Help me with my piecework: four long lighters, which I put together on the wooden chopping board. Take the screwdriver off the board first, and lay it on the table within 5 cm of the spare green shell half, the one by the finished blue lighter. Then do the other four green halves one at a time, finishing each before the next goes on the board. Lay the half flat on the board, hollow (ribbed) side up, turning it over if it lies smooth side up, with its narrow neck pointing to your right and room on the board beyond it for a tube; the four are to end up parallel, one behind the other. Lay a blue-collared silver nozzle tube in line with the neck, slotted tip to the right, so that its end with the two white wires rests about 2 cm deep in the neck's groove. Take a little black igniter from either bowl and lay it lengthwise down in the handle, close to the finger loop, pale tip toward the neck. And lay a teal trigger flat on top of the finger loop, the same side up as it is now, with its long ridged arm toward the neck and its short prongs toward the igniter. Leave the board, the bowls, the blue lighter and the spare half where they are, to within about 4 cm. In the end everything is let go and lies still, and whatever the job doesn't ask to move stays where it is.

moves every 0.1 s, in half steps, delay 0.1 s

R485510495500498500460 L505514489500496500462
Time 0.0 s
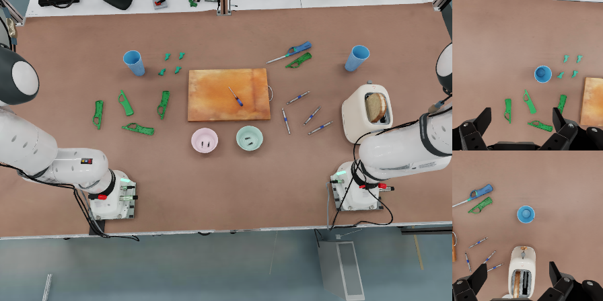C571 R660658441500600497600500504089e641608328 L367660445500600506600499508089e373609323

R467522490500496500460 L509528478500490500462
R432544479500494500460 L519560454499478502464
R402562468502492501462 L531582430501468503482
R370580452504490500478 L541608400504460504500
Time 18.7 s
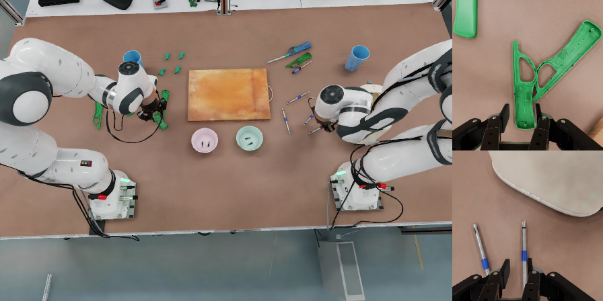C571 R609766371525596514547501412030e633606314 L418766380499600499581501558042e384608319

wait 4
L504504496500498500508
L506508492500498500508
L509512491500498500508
L511514492
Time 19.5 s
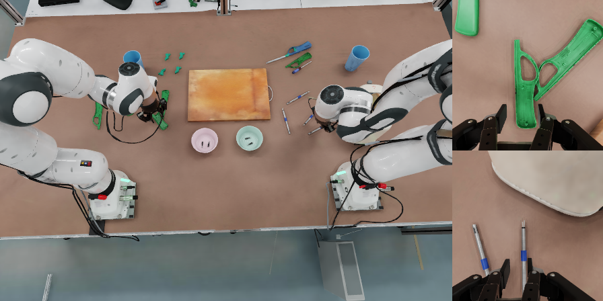C571 R609766371525596514547501412030e633606314 L418766379499600499581502559050e384608319

L513518493
L514520494
L514526494
L516530495
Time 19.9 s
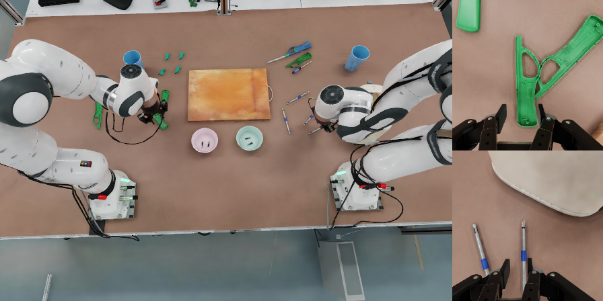C571 R609766371525596514547501412030e633606314 L419766378498600499581502559050e384608319

L516532495498500495500
L516534495498500495500
L515538496498500495500
L514538498496500494500
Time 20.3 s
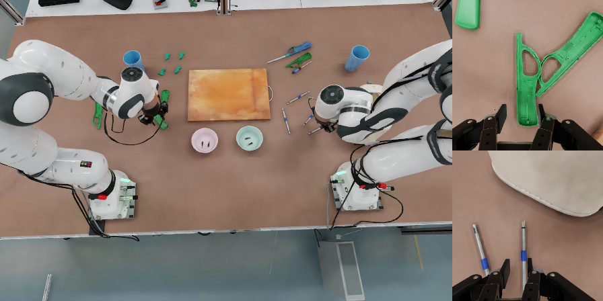C571 R609766371525596514547501412030e633606314 L419768377498600501581501559050e384608320

L516538499496498494500
L515538501496500496500
L515538501496500496500
L515538501496500496500
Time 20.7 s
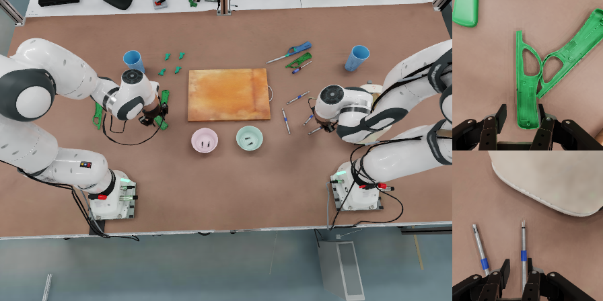C571 R609766371525596514547501412030e633606314 L419770376498600501581501559050e384609322

L516538504496500494500
L516538504496500496500
L516538504496500496500
L518538505496500496500
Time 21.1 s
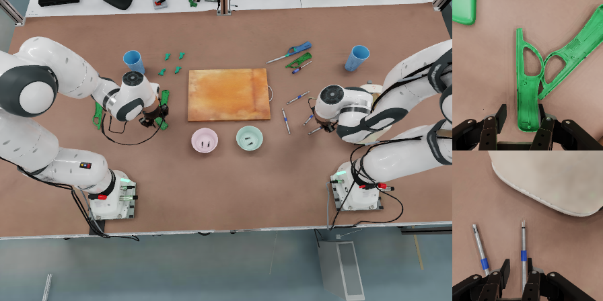C571 R609766371525596514547501412030e633606314 L419771376498600501581501559050e384610325

L519538507496500496500
L518534509496500496500
L518530509496498496500
L518526509496498496500
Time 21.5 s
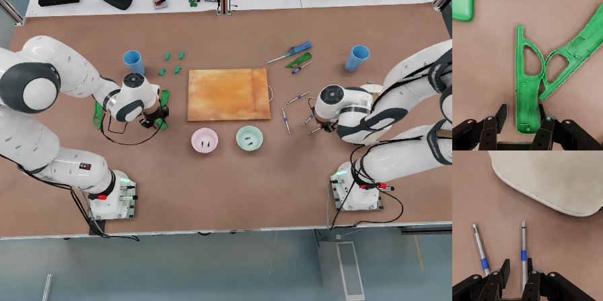C571 R609766371525596514547501412030e633606314 L419773375498600501581501559050e385611327

L516524508
L516524508
L516524508
L514524507
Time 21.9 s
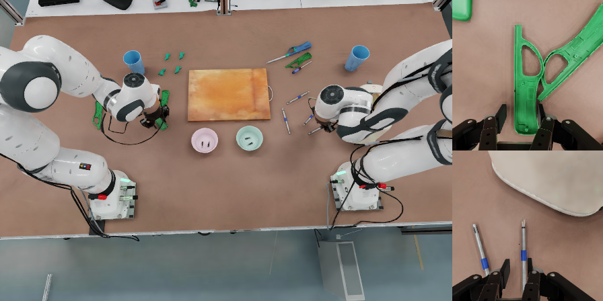C571 R609766371525596514547501412030e633606314 L419774376498600501580501559050e385611328

L508522502
L504518497
L500500500500500500500
L500500500
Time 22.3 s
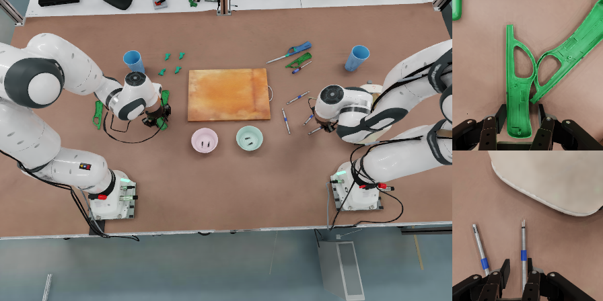C571 R609766371525596514547501412030e633606314 L421775378500600501580500560051e385612331

hold
hold
L497500496
L496500496
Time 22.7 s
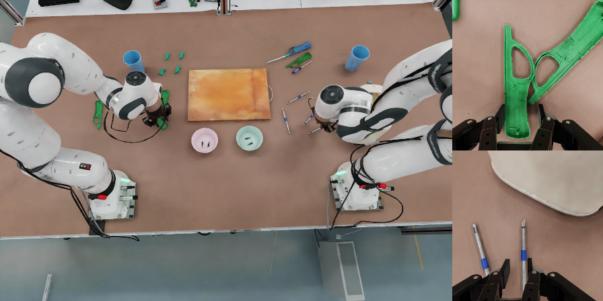C571 R609766371525596514547501412030e633606314 L422775378500600501580499560051e385612331

L496500496
L496496494
L495492493
L495492493
L495492493
L495492493
L495492493
L492492494
L491492496
L491492496
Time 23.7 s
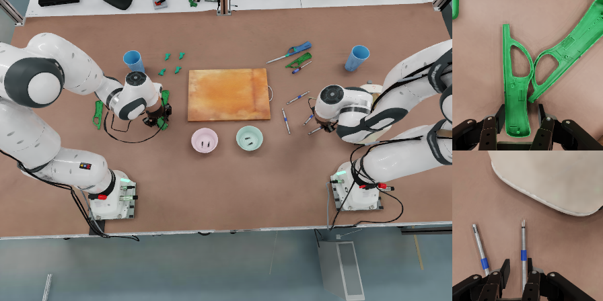C571 R609766371525596514547501412030e633606314 L422775378500600501580499560051e385612331

L490492497
L492492498
L494490499
L497492501
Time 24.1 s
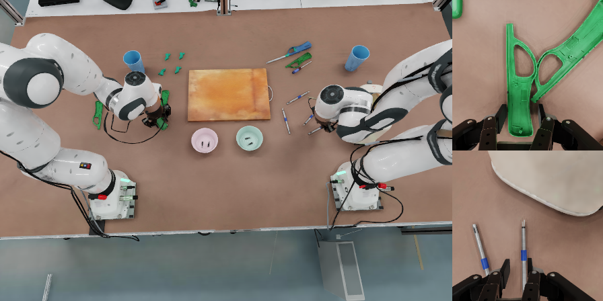C571 R609766371525596514547501412030e633606314 L421775377500600500580500560051e385612330

L499494502
hold
hold
hold
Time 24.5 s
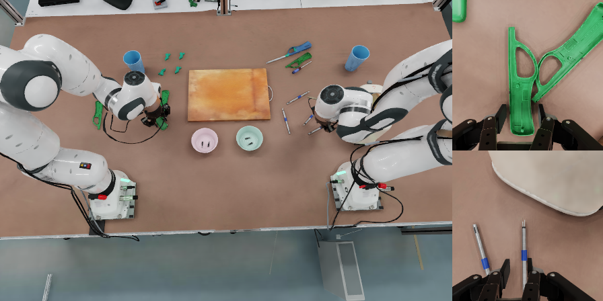C571 R609766371525596514547501412030e633606314 L421773377499600501580500560051e385611329

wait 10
L502502501500500500493
L502502501500500500493
L502502501500500500460
L502502501500500500460
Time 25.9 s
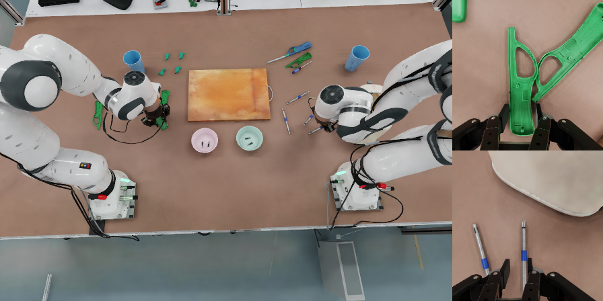C571 R609766371525596514547501412030e633606314 L421773377499600501580500560043e385611328

L502502501500500500460
L502502501500500500467
L502480501500500500467
L502460501500500500467
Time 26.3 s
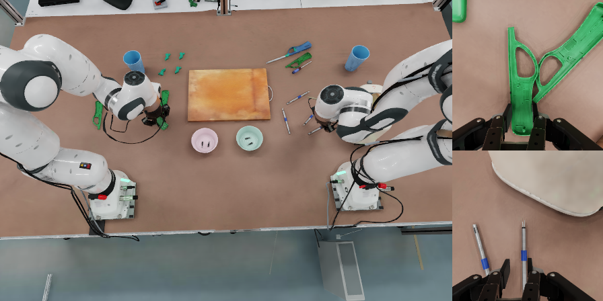C571 R609766371525596514547501412030e633606314 L421773377499600501580500560034e385611328

L512418513500512500490
L517378529502526501490
L547364566505562503490
L576366594508592502490
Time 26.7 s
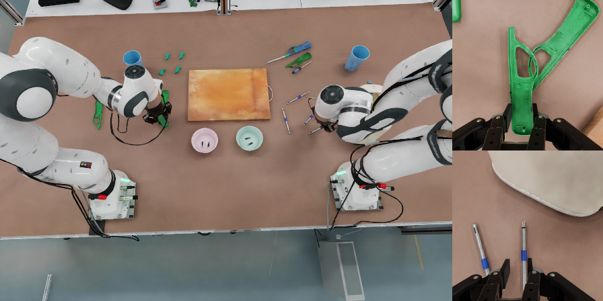C571 R609766371525596514547501412030e633606314 L425766378501600498585500553034e385609322

L611400618506618501490
L634438630502634501490
L646476641499646502490
L656508648495650502490
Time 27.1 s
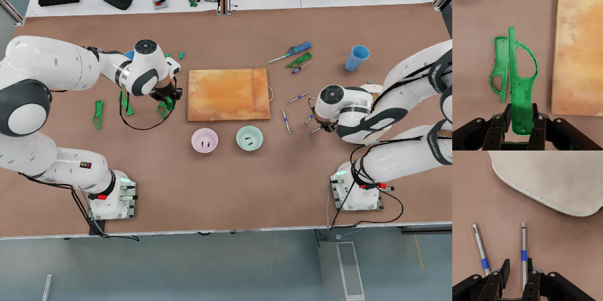C571 R609766371525596514547501412030e633606314 L437749391500600503600500505034e385607315

L661528653491650500490
L661538655490648502490
L651546650493636501490
L641548643496626500490
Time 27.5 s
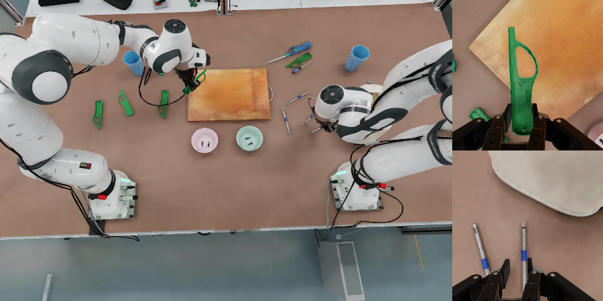C571 R609766371525596514547501412030e633606314 L458747409499600502573502432034e389615336

L619558625496608500490
L601566611497592501490
L570578587500564500490
L547586566500542500490
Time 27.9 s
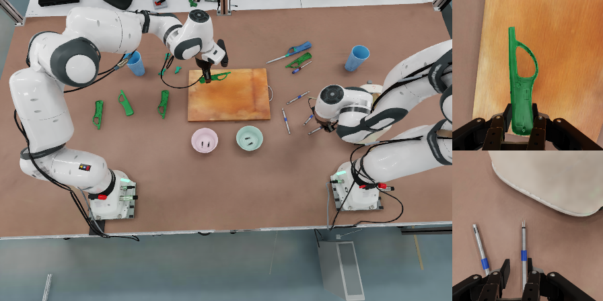C571 R609766371525596514547501412030e633606314 L478755426500600499516499401034e396633357

L523578547500522500490
L506562537502512501490
L499536533504504502490
L497516532506502501490
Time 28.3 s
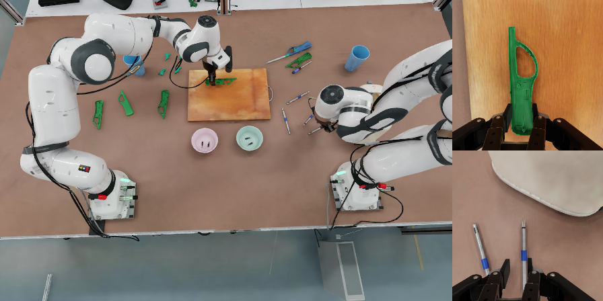C571 R609766371525596514547501412030e633606314 L483766429500600497503497400034e400644364

L498504530506502501490
L496500530506502501490
L495502527506502501490
L494504526506502501490
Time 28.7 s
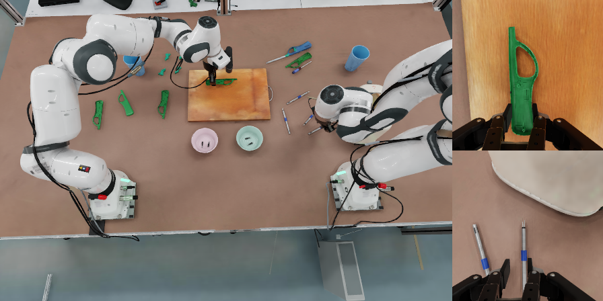C571 R609766371525596514547501412030e633606314 L483767430501600497502497400034e400645365

L495504522
L499506515
L503506508
L504504504
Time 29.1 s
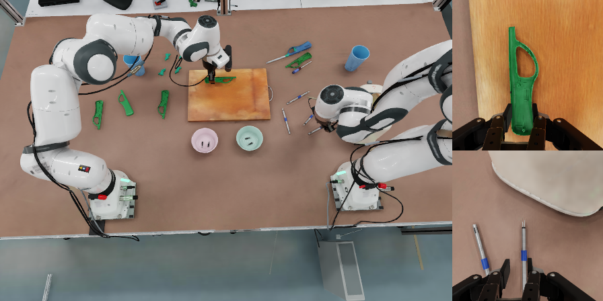C571 R609766371525596514547501412030e633606314 L482767433499600499502499400034e400646365

L504502502
hold
hold
hold
